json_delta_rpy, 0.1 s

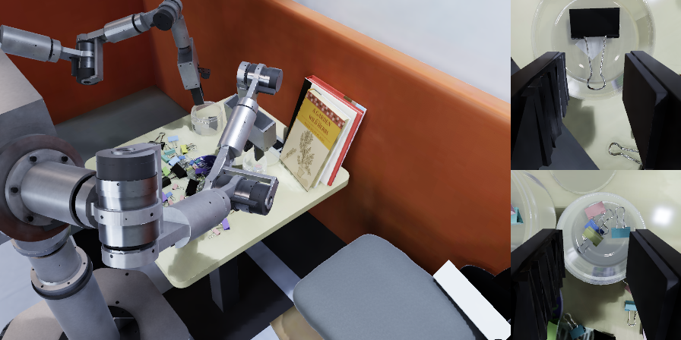R 504 -72 96, 19 13 -97, 9 -99 -12, 35. L 517 210 120, 12 -8 -99, -56 -83 0, 30. Camera -107 -822 939, 46 56 -69, 77 -64 -1

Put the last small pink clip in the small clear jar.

{"right": {"position": {"x": -2.4, "y": -2.0, "z": -2.0}, "rotation": {"roll": -0.9, "pitch": 0.2, "yaw": 1.9}}, "left": {"grip": 0.41}}
